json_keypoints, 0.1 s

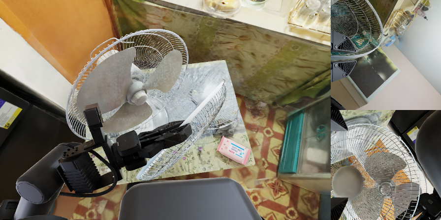R 131 -106 273, 68 73 -6, 45 -35 83, 108. L 255 -23 481, 41 -91 -5, -59 -30 75, 17. Camera 143 21 898, 35 1 -94, 2 -100 0
{"right": {"points": [49.4, -194.2, 280.2, 102.0, -83.9, 220.4, 159.1, -128.1, 326.1]}, "left": {"points": [205.9, 86.4, 487.1, 244.0, -28.6, 495.0, 265.8, -17.4, 467.4]}}

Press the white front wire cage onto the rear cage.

{"right": {"points": [61.6, -186.1, 285.1, 118.0, -76.2, 228.3, 170.7, -122.4, 335.4]}, "left": {"points": [212.4, 96.1, 495.8, 254.4, -16.7, 497.8, 266.0, -10.9, 482.6]}}
